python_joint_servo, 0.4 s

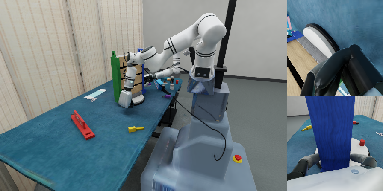R joints 60 -97 -22 -76 -41 73 50, 438 -128 88, 14 96 -26, 99 -16 -5, 60, tips -4 84 135, -14 135 153, -15 87 76, -34 79 72, -51 80 66. L joints -67 -109 -68 -53 -47 82 64, 432 106 35, 23 -74 -63, 22 67 -70, 5, tips 0 96 113, 21 108 145, 21 87 84, 37 78 73, 54 80 67. Camera 1 906 486, 34 -85 -40, -93 -37 -1
right.servo_j([1.042, -1.694, -0.380, -1.333, -0.719, 1.276, 0.874])
right.gripper.move(0.060)
right.move_thumb(-0.004, 0.084, 0.135)
right.move_index(-0.014, 0.135, 0.153)
right.move_middle(-0.015, 0.087, 0.076)
right.move_ring(-0.034, 0.079, 0.072)
right.move_little(-0.051, 0.080, 0.066)
left.servo_j([-1.177, -1.904, -1.180, -0.919, -0.825, 1.433, 1.116])
left.gripper.move(0.005)
left.move_thumb(0.000, 0.096, 0.113)
left.move_index(0.021, 0.108, 0.145)
left.move_middle(0.021, 0.087, 0.084)
left.move_ring(0.037, 0.078, 0.073)
left.move_little(0.054, 0.080, 0.067)

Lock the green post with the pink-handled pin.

right.servo_j([1.041, -1.694, -0.380, -1.328, -0.720, 1.274, 0.878])
right.gripper.move(0.085)
right.move_thumb(-0.005, 0.078, 0.139)
right.move_index(-0.013, 0.143, 0.153)
left.servo_j([-1.050, -1.855, -1.147, -1.173, -0.795, 1.509, 1.033])
left.gripper.move(0.004)
left.move_ring(0.037, 0.078, 0.072)
